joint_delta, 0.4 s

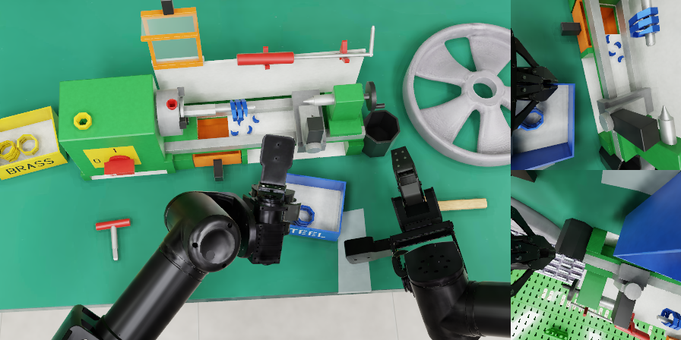R joints -55 -45 114 -101 4 61 -41, 532 -226 79, 98 12 -14, 9 33 94, 0. L joints -24 11 -40 -92 75 57 63, 475 -4 51, 52 -9 -85, -18 -98 0, 3. Camera 139 38 1089, 35 -1 -94, -3 -100 0

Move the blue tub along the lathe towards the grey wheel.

R500500500500500500500540 L501499498500500496504519
